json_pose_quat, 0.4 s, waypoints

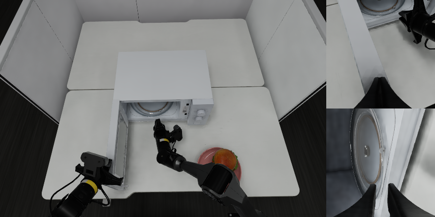R 448 49 91, 89 18 -42, -41 -9 -91, 14. L 223 224 264, 68 -22 -70, -31 -95 0, 0. Camera 58 17 995, 46 1 -89, -2 -100 -2
{"right": {"position": [0.448, 0.049, 0.091], "rotation": [0.414, -0.655, 0.531, -0.344], "gripper": 0.014}, "left": {"position": [0.223, 0.224, 0.264], "rotation": [0.058, 0.911, -0.145, 0.380], "gripper": 0.000}}

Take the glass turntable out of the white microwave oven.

{"right": {"position": [0.472, 0.055, 0.079], "rotation": [0.416, -0.647, 0.538, -0.346], "gripper": 0.015}, "left": {"position": [0.219, 0.226, 0.282], "rotation": [0.058, 0.914, -0.151, 0.373]}}
